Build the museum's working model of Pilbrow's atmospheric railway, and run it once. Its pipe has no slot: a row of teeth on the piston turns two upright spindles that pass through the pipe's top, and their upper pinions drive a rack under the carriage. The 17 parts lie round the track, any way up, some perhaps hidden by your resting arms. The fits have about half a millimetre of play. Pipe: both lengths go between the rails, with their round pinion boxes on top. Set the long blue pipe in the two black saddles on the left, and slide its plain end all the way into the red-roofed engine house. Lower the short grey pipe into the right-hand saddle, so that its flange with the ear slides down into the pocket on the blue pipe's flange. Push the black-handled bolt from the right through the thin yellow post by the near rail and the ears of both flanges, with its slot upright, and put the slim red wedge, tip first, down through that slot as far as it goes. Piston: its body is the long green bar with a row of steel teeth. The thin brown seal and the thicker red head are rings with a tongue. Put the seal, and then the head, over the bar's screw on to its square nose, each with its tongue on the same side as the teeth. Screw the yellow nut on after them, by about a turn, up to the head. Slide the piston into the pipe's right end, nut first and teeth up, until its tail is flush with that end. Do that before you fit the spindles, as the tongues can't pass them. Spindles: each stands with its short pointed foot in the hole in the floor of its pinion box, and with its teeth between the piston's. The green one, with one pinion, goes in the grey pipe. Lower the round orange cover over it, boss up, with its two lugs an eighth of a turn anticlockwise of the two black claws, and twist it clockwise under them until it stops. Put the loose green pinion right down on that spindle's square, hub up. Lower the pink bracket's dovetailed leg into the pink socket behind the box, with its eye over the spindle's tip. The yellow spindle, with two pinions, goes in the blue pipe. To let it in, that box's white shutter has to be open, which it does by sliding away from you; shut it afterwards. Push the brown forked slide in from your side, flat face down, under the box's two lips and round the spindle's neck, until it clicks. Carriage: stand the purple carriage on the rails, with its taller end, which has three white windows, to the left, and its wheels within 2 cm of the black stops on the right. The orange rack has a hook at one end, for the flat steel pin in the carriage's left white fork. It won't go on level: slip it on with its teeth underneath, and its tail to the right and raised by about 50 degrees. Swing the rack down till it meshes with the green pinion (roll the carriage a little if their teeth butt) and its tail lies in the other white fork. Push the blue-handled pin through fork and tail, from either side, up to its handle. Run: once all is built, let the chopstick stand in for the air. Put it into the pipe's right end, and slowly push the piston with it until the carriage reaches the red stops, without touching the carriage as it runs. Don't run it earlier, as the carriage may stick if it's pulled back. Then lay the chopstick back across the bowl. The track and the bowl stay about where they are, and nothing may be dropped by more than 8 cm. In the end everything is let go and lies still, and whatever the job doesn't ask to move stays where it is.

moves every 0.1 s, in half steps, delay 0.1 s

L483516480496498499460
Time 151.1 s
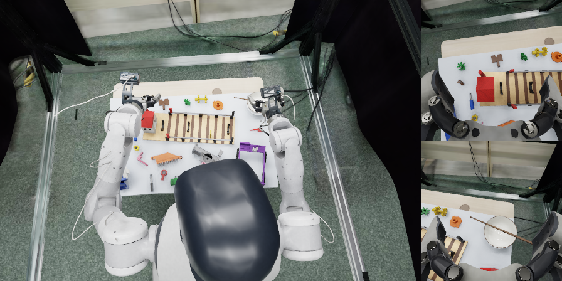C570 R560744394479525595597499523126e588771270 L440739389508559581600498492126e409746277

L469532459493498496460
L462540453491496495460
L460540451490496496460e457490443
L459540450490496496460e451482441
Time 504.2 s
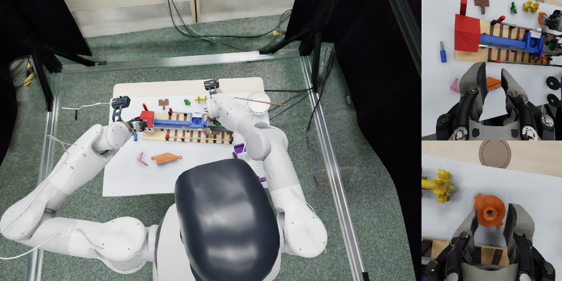C570 R517804410502586551598488517038e551706322 L439754363527578557593464505019e378697262

hold
hold
R500498503
R500498503
R501498501500500500462
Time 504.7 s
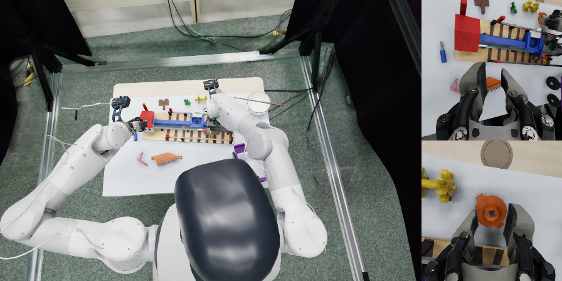C570 R516804410501586551598488517038e551707322 L439754363527578557593464505019e378697262

R501498501500500500462
R500498503500500500475
R499498501500500500482
R499498501500498500482
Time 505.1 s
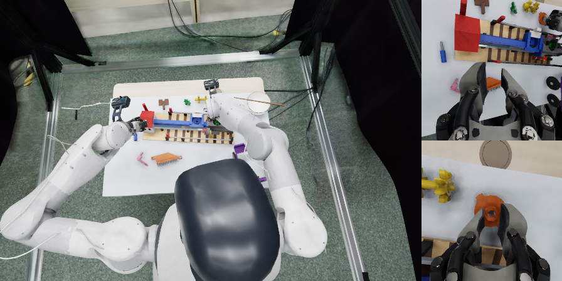C570 R516804410502586551598488517019e551707322 L439754363527578557593464505019e378697262

R497498500500498500482
hold
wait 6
R499482499 L526514507493506496500
R499462499 L552528514485512490500
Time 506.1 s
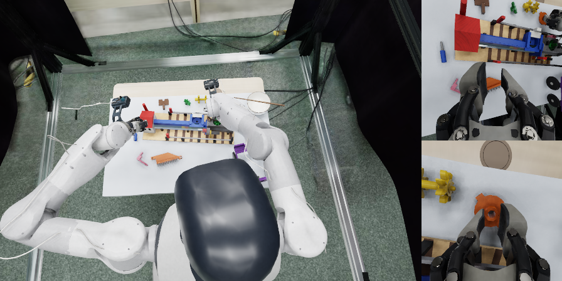C570 R516804410501586551598488518019e552706322 L440755363528578555593464505019e379698263

R501456501 L553526515487512488500
R503464497497490500490 L549526517485512490500
R502470491494478498490 L556530518484514488500
R505472494496478496490 L552526520488512489500
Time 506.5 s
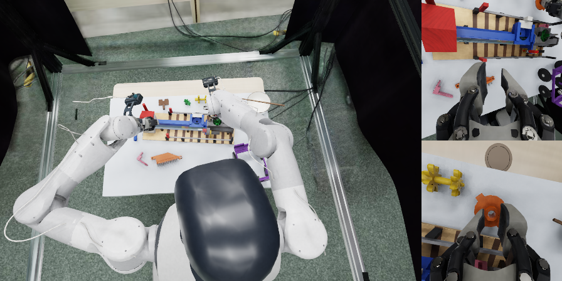C570 R515797409498587549596488524019e553699323 L451761365539581543590456500019e382703273

R505472494494478498490 L551526518487510491500
R504472490494474498490 L556530518484512488500
R505472494497478497490 L552526517487512488500
R505472491497478497490 L549528517485512490500
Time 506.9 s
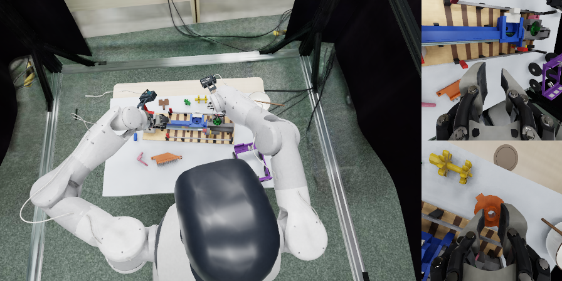C570 R515792407492589545591488540019e556693323 L462766368548581532586450498019e388707283

R502472489496474499490 L555530519484514488500
R505474491496478499490 L551528518487512491500
R505474491497478497490 L548528518487510491500e552532544
R503472487497474497490 L556528518484512488500e562534547
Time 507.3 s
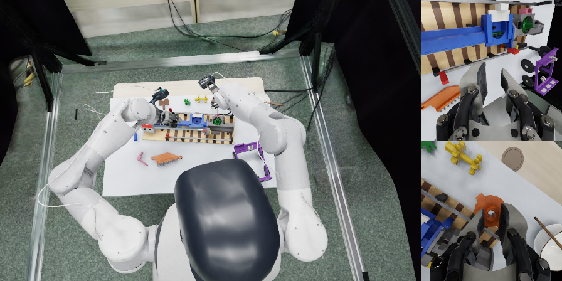C570 R515786405484590540581488558019e559687322 L474772371558580517581442495019e397712294

R504474490499478499490e524480497 L552528517485512490500
R505474491500478500490e525482498 L551530518485512490500
R498472485497474503490 L554530521484512488500
R499474489499476501490 L548528518487510491500
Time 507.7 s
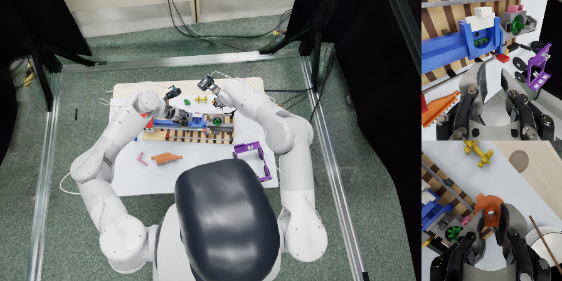C570 R515781402478591535568488572019e563682321 L486778374566575502575435494019e410718303

R501470487499474501490 L521514513493504496500
R500466482499468501490 L502504507
R502462480503464503490 L496498504
R501464477502464504490
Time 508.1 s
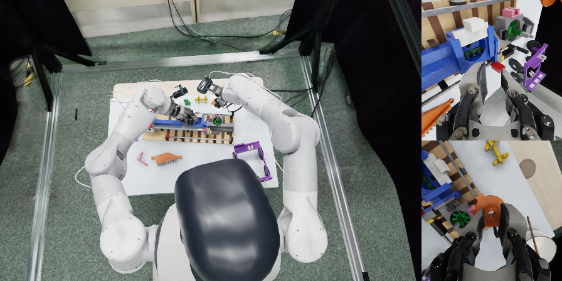C570 R514775398470591528550490586019e566678320 L491781376568573496573432495019e418719307

R502470470502464504490
R501470472503464505490
R501478466503466505490
R501482466503466505490
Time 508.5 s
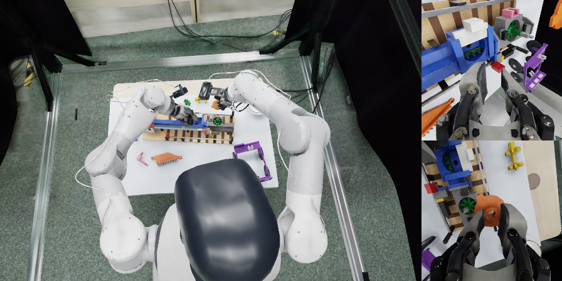C570 R514769392460590520525489596019e570673318 L490781376568573496573432495019e418719307

R500494457505464507490
R499498459506466508490
R498510460503470508490
R496514472503476508490
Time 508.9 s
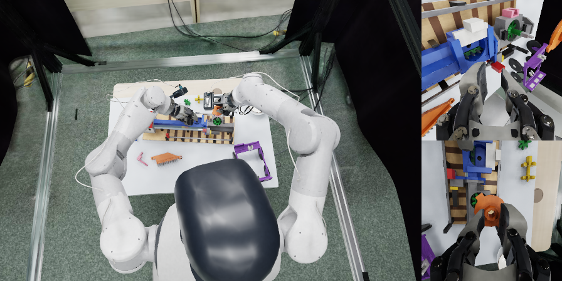C570 R514768384452587513499485599019e575671316 L490781376568573496573432495019e419719307

R499516477502482507490
R498510487500490503490
R498510496 Le496490502
R497512500 Le496488502
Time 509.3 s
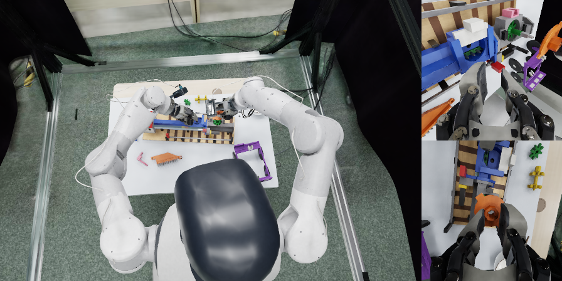C570 R514770380449585508489484598019e578672317 L491780376568573496573432495019e418719307

R499514501 L496504502
R499514501
R499514501
R500514503
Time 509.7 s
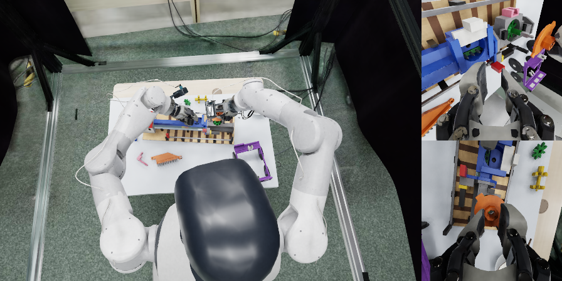C570 R513773380449585508488484598019e578674317 L491781376568573496573432495019e418718308

R500508503
R500504503
hold
hold
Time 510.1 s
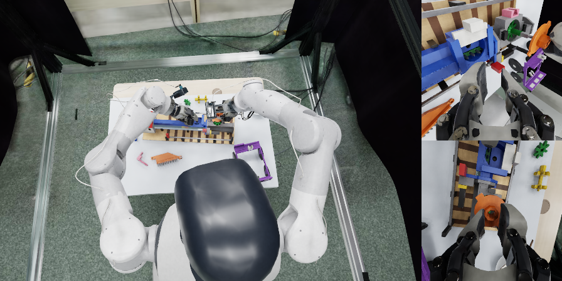C570 R513774380449585508488484598019e577675318 L491781376568573496573432495019e418718308

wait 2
R500502503496502496490
R500504503491502492490
R499508504494500495490
R500512503
R501510499
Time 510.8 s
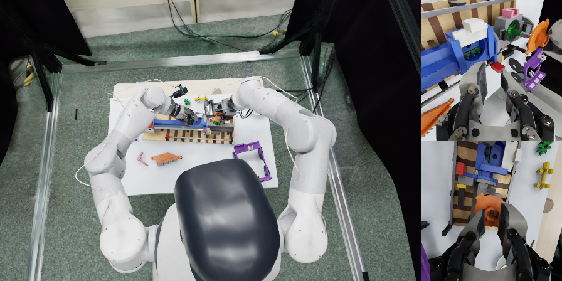C570 R513776380452587505489488599019e575676319 L491781376568573496573432495019e418718308

R500510500
R500512500
R500510500
R500510500
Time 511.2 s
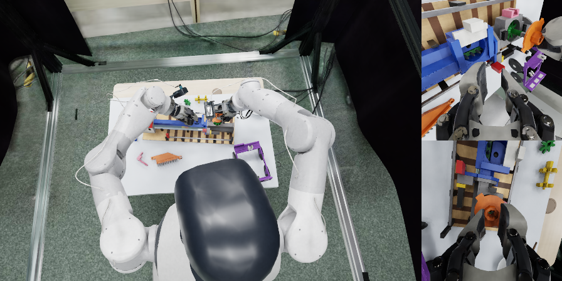C570 R514778380452587505489488599019e575677319 L491781376568573496573432495019e418718308

R500512500
R500510500
R500510500
R499512501
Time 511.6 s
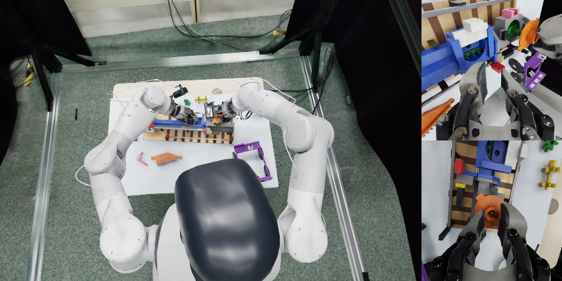C570 R514780380452587505489488599019e575679320 L491781376568573496573432495019e418718308

R500510500
R500510500
R500510500
R500514500
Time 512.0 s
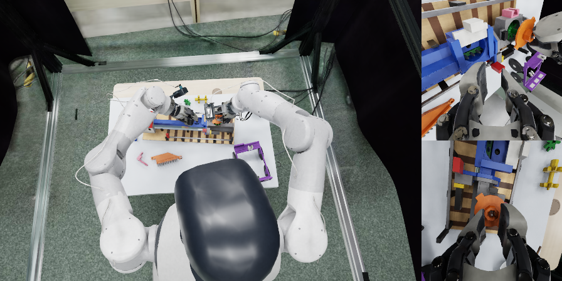C570 R513782380452587505489488599019e574680320 L491781376568573496573432495019e418718308

R500514500
R500516500
R500516500
R500514500
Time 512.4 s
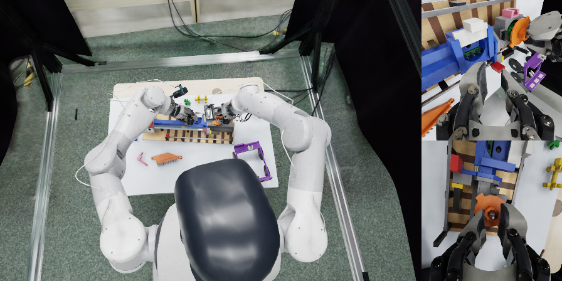C570 R513785380452587505489488599019e574682321 L491781376568573496573432495019e418718308

R500512500
R500512500
R500514500
R501508501
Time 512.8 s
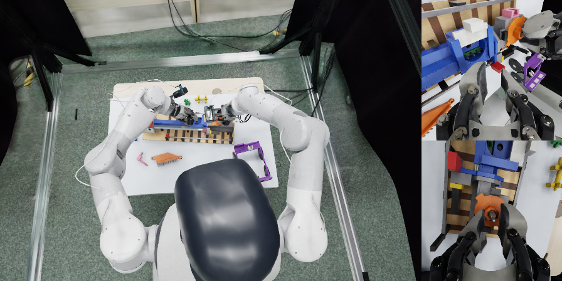C570 R513787380451587505489488599019e574683321 L491781376568573496573432495019e418718308

R500500500
hold
R501498499
hold
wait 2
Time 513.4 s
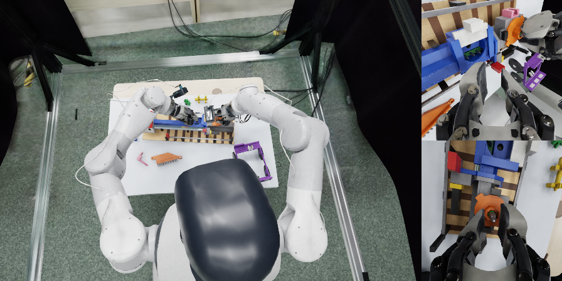C570 R513787380452587505488488599019e574683321 L491781376568573496573432495019e418718308

hold
R500500500500512500490
R500502500499524501490
R501502499500528500490
R503500500500528500490
R501498499500528500490
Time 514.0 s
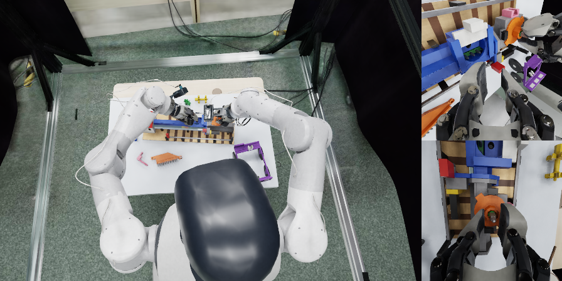C570 R513787380453587513505488599019e575681321 L491781376568573496573432495019e418718308

R500498500500528500490
R500498500500528500490
R500500500500528500490
R501500499500528500490
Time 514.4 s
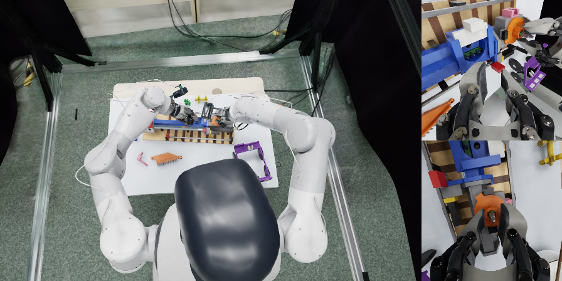C570 R514787380457587523527488596019e576678320 L491781376568573496573432495019e418718308

R501500499500528500490
R500500497500528500490
R500498497500528500490
R499500499500526500490
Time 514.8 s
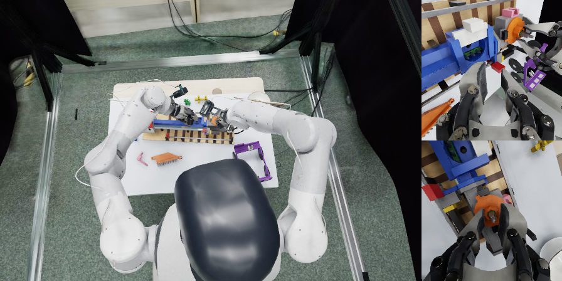C570 R514787380462587532547488588019e576677319 L491781376568573496573432495019e418718308

R499500499500526500490
R499502499500528500490
R499502499500528500490
R499502499500528500490
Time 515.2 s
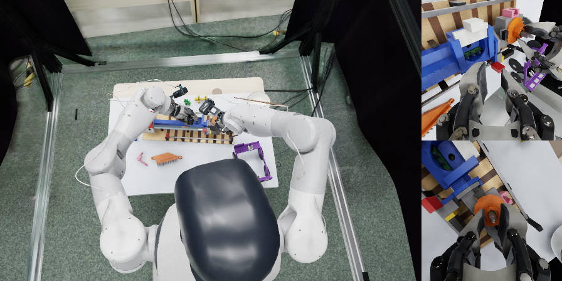C570 R514787380470587539564488576019e575676319 L491781376568573496573432495019e418718308

R500500500500500500490
R500500500500500500490
R503500503500508500490
hold
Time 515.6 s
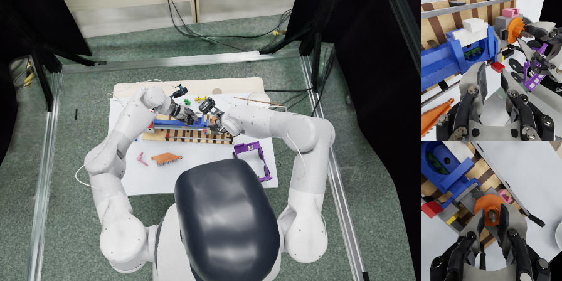C570 R514787380473587541569488571018e575676319 L491781376568573496573432495019e418718308

hold
R500500500500500500517
R500500500500500500517
R500500500500500500513
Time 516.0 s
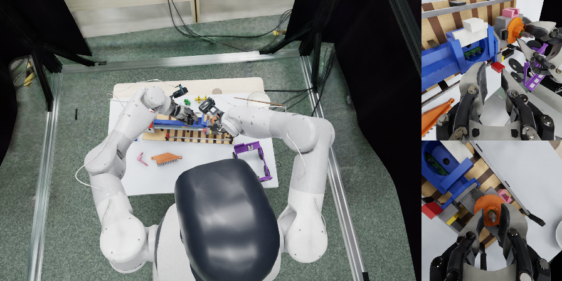C570 R514787380473587541570488571026e575676319 L491781376568573496573432495019e418718308

hold
hold
hold
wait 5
R506480490 L491500516516506503540
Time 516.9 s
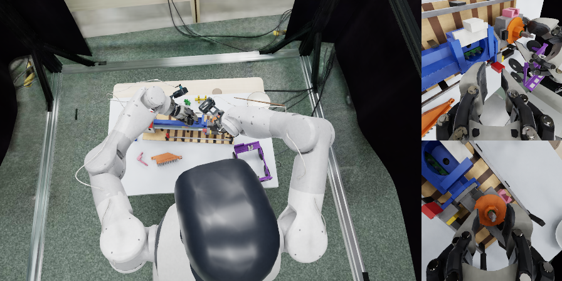C570 R514787380473587541570488571033e575676319 L491781376568573496573432495019e418717308

R512460481 L482500532530510508540
R530450481500510506500 L481496537532512509529
R548452482498520511500 L484494534532512509510
R539468486498516509500 L489496522520508507500
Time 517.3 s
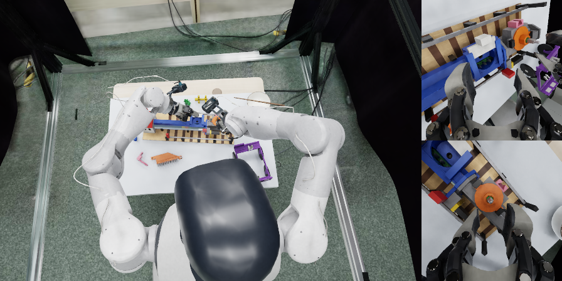C570 R519780377473587542573490567033e580671315 L487781382564577506576439477058e417716308

R543472490498516511500 L488498519519510509500
R556472488497522516500 L488498529526512510500
R551478494498520511500 L490496523520508507500
R546478493498518511500 L489496522519508509500
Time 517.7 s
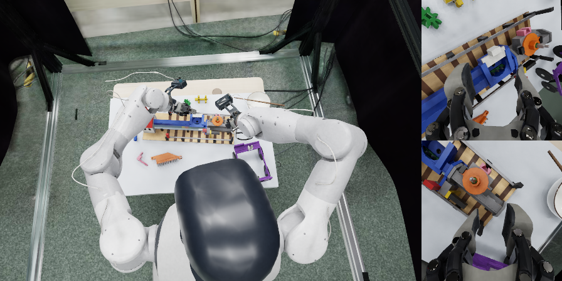C570 R529775375471585544582498557033e592667310 L484781387559579515577449463059e416715308

R559474491498524514500 L485498529525512511500
R552480495498520511500 L490496523519510509500
R549482493497518513500 L489500522518510510500
R559478491497522516500 L483502531525512514500
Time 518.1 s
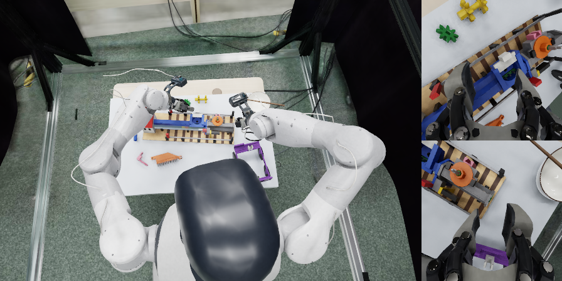C570 R539771373470583546589507545033e603666304 L481781392555580523578461450059e416713308

R548480494498518511500 L487500523519508512500
R548480494497518513500 L490504520518510510500
R560476492497524516500 L487508526522512514500
R551482494497520513500 L490508520516508512500
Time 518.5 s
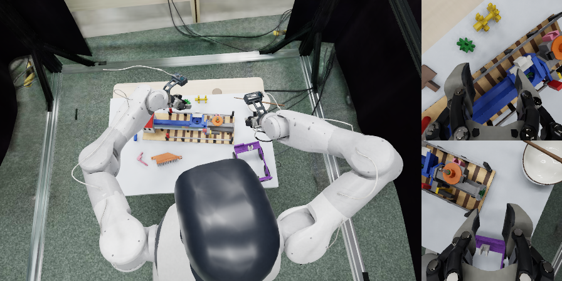C570 R550767372469582549594517531033e613667296 L478782398549581532576477440059e416712308

R549480493497518513500 L494512519518510513500
R560476492495522517500 L490520523522514517500e506512500
R549480496498518514500 L494518513516510512500e504512498
R547480496498518514500 L499522510515508510500
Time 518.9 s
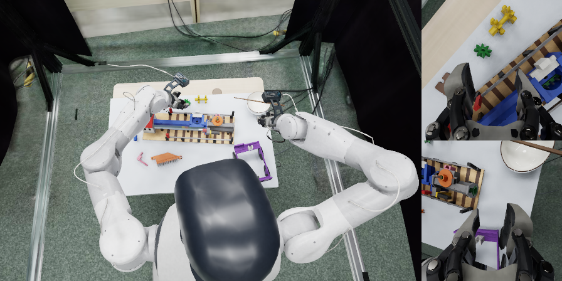C570 R561763371468580551595527517033e622669286 L475785403543581540573495431059e417713309

R549480493497518516500 L495526512518510516500
R549480496498518514500 L499526507514510515500
R525488496499510507500 L501528508514510515500
R507496498 L501530511515510516500
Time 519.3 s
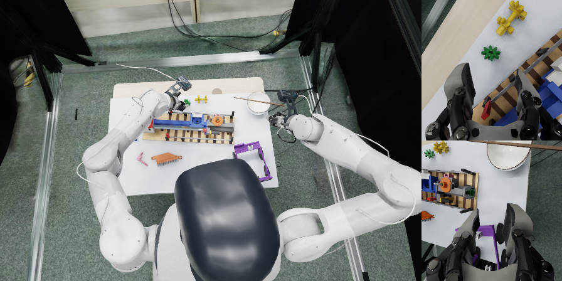C570 R570759369467578553593536505033e629672278 L474790406538580547568511427059e418714309

L499530507514508515500
L501518501506504508500
L504514501
L504512504
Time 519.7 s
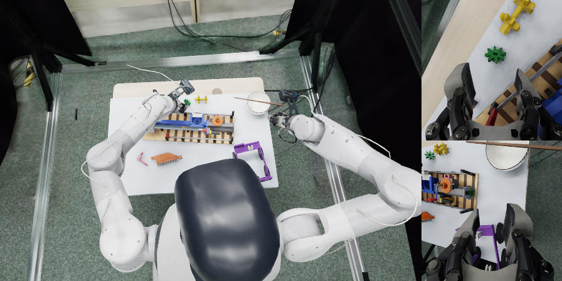C570 R570759369467578554593536505033e629673277 L474794407534579551563521425059e420715309

L504516504
L504516504
L506516502
L503516503
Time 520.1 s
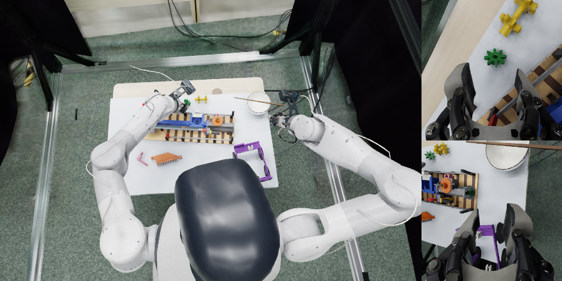C570 R570759369467578554593536504033e629673277 L475797408534579551563521425059e422717310

L501510501
L503504500
L503502500
hold
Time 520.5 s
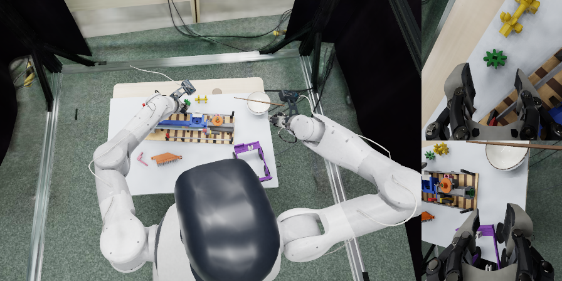C570 R570759369467578554593536504033e629673277 L475798409534579551563521425059e423717310

hold
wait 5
L503504503
L507506507499498499500
L507506504
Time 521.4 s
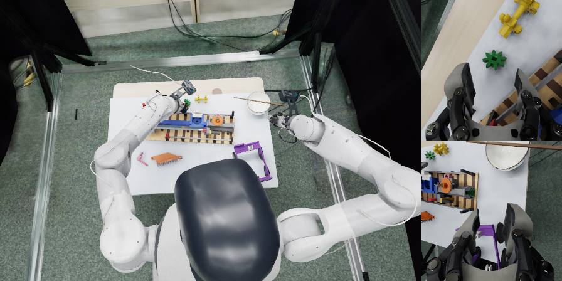C570 R570759369467578554593536504033e629673277 L475799409534579551563521425059e425718311

L504506504
L503510505
L503508505
L503508505
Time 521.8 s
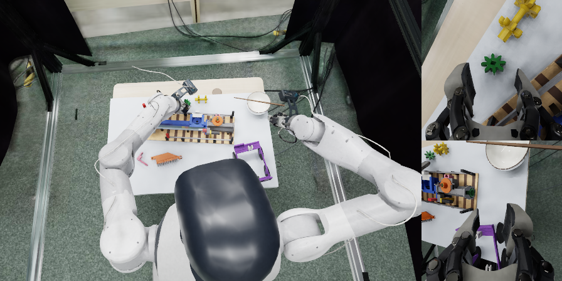C570 R570759369467578554593536504033e629673277 L477800410534579551564520426059e427719311

L502510507
L503508505
L502508504
L502510507
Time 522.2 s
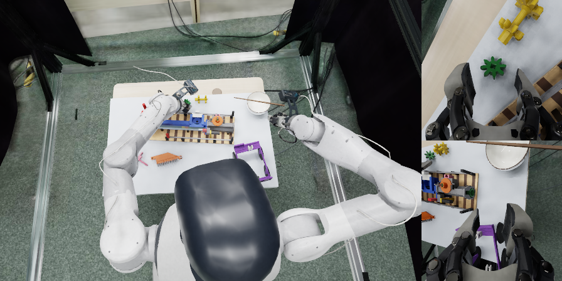C570 R570759369467578554593536504033e629673277 L477802411534579551564520426059e430720312

L503508505
L503508505
L502510507
L502508504
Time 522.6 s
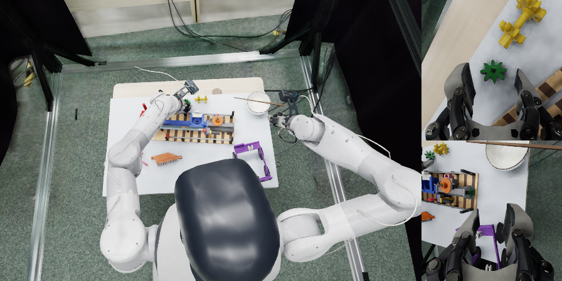C570 R570759369467578554593536504033e629673277 L478804412534579551564520425059e434721312

L500506503
L502506504
L502506504
hold
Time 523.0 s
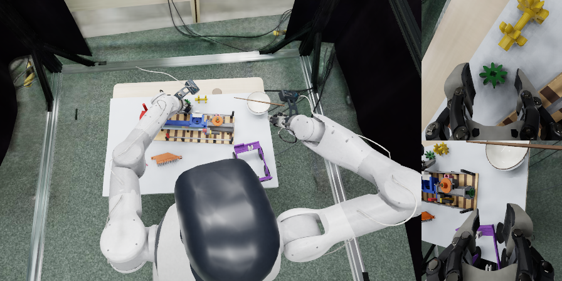C570 R570759369467578554593536504033e629673277 L479805413534579551564520425059e437721312

hold
hold
L500500500500500500460
L500500500500500500460
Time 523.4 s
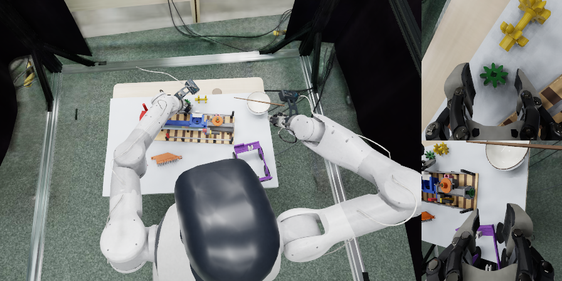C570 R570759369467578554593536504033e629673277 L479805413534579551564520426053e438722313

L500500500500500500460
L500500500500500500462
L500500500500500500462
L500500500500500500462
